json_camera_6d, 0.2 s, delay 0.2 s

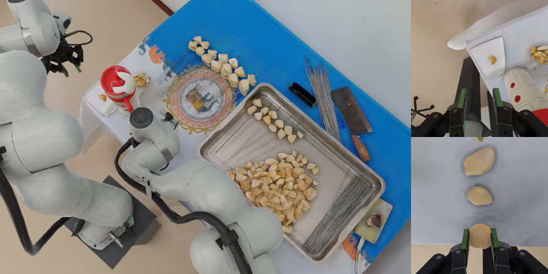R -200 38 1370, -6 27 96, 75 65 -14, 33. L -460 -230 1271, 7 41 91, 92 -38 10, 41. Camera 1363, 0 -26 -97
{"right": {"position": [-0.200, 0.038, 1.370], "rotation": [0.661, -0.711, 0.239, 0.748, 0.650, -0.137], "gripper": 0.033}, "left": {"position": [-0.460, -0.230, 1.271], "rotation": [-0.385, -0.828, 0.408, 0.921, -0.377, 0.103], "gripper": 0.041}}

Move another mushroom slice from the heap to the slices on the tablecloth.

{"right": {"position": [-0.199, 0.039, 1.383], "rotation": [0.669, -0.716, 0.199, 0.743, 0.647, -0.170], "gripper": 0.033}, "left": {"position": [-0.460, -0.230, 1.271], "rotation": [-0.384, -0.828, 0.408, 0.921, -0.377, 0.103], "gripper": 0.041}}
